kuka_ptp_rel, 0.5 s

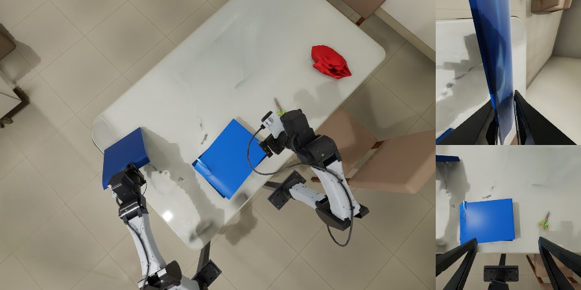R joints -13 77 98 -83 -7 -12, 279 -354 353, 47 1 -88, 1 -100 0, 98. L joints -16 132 120 -31 -2 -93, 601 135 199, 70 -18 -69, 68 -15 72, 23. Camera 313 -114 1086, 10 -10 -99, -70 -71 0

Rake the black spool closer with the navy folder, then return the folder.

R: GRIP(98.2)
L: PTP_REL {A1 -2.65, A2 -11.24, A3 -13.76, A4 -0.36, A5 -2.11, A6 -3.15}
L: GRIP(0.0)
